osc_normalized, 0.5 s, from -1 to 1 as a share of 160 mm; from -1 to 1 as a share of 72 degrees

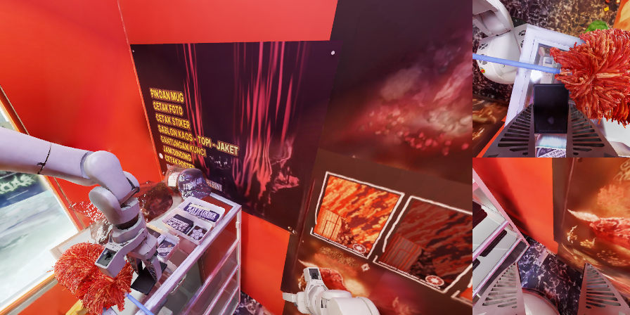R 439 -226 -213, 48 1 -88, -1 -100 -2, 119. L 400 308 20, 0 0 -100, 31 95 0, 61. Base. Camera 58 25 644, 87 0 -50, 0 -100 0

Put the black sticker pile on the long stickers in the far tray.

[0.000, 0.000, 0.000, 0.000, 0.000, 0.000, -0.98, -0.055, -0.084, 0.150, 0.001, -0.004, -0.001, 0.04, 0.000, 0.000, 0.000]
